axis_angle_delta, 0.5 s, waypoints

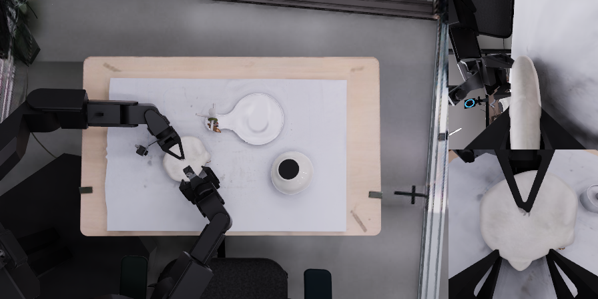R 543 -90 14, 0 64 -77, 100 -1 0, 70. L 543 -18 28, 1 -94 -35, -1 35 -94, 21. Camera 623 -142 1515, 3 4 -100, 82 -57 0

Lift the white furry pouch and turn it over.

right position: 0.1 -0.3 0.2; rotation: 0.18 0.68 -0.71 0.4; gripper: 7.0
left position: -0.2 -0.3 0.4; rotation: -0.88 0.26 -0.41 1.0; gripper: 0.0
